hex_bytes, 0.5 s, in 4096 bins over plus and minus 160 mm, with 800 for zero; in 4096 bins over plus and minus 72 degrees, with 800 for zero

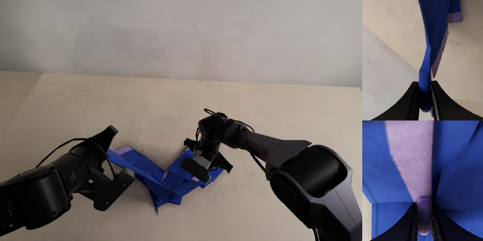R 79 687 311, 0 100 0, -81 0 59, 12. L -185 450 238, -2 74 68, -69 48 -54, 11. Camera 708, 0 81 58, 100 0 0

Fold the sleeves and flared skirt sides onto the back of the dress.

7CD7B35AE75A7F483AFFF7C678E87180F85B7D7FFF
